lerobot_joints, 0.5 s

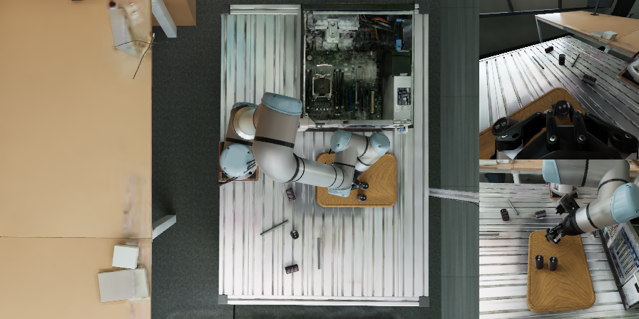R joints 79 -75 124 -119 -125 302, 374 -94 61, -37 -51 -78, -81 59 0, 32. Camera 52 -37 2010, -2 2 -100, 100 1 -2
{"j1.pos": 78.9, "j2.pos": -75.2, "j3.pos": 124.3, "j4.pos": -118.9, "j5.pos": -125.1, "j6.pos": 301.8, "grip.pos": 36}

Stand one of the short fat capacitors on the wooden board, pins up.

{"j1.pos": 80.0, "j2.pos": -74.4, "j3.pos": 125.0, "j4.pos": -120.0, "j5.pos": -126.3, "j6.pos": 302.6, "grip.pos": 1}
